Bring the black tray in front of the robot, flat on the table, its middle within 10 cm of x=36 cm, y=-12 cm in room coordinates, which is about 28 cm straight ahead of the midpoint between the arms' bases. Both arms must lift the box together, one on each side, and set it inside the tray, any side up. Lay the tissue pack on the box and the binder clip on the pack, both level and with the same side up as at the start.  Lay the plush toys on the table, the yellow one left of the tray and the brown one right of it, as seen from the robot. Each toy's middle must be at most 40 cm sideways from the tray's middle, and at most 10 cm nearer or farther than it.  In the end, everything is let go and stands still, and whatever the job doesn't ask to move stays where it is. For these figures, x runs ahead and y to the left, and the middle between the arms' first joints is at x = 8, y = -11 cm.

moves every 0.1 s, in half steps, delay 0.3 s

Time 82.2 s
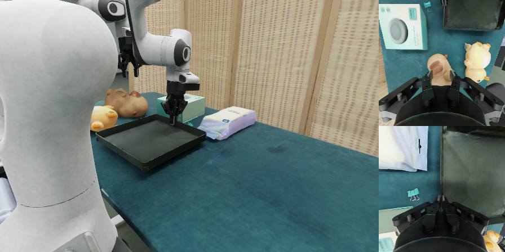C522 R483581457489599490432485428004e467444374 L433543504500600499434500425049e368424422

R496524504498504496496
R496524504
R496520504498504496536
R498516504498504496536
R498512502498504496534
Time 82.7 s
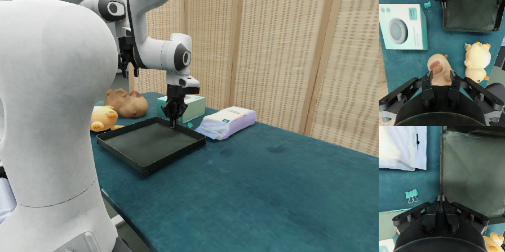C522 R483584458488599490431485429004e468446375 L433543504500600499434500425049e368424422

R498512502498504496525
R498512500498504496517
R498512500498504496509
R498512500
R500510502
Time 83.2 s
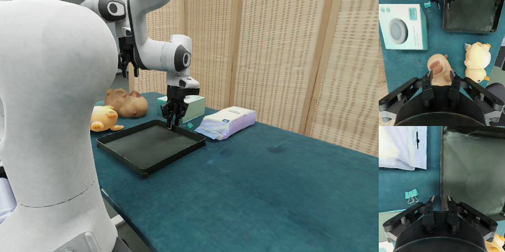C522 R483585458488599491431485429036e468446376 L433543504500600499434500425049e368424422

R502508502
R504504502
R506500501
R504498500
hold
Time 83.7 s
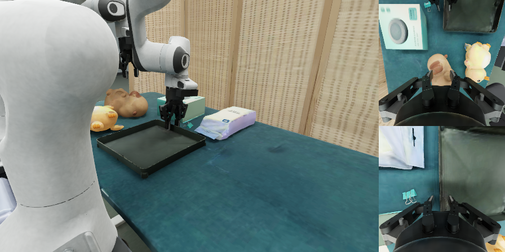C522 R482586458489599490430485430040e468447377 L433543504500600499434500425049e368424422

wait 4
R498476498 L518502514498500498500
R498452498 L536502528496500496500
R500426500502500502500 L555500542493500493505
R500404498 L571500552491500491505
R506398503505498505506 L577502557489502489513
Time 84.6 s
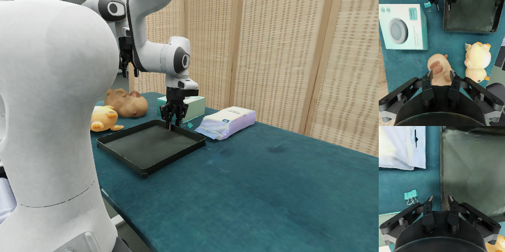C522 R483586458490599490430486430040e468447377 L433543505500600500434500425049e368424423

R513400511507498509506 L579502557484504488510
R525418523512498515517 L577504557482504488515
R534436532512496517513 L575502556482506488509
R541456543514494518523 L573508556482506488515
R542470551514494518515 L573514554482506486509
